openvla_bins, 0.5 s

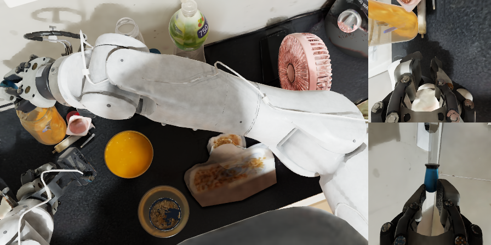R -299 -63 675, -83 -1 55, -17 95 -25, 16. L -286 112 834, -13 -36 92, 52 77 37, 12. Camera 896, 0 -33 -94

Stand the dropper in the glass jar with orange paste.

124 121 133 110 125 145 22 128 128 128 128 128 128 26
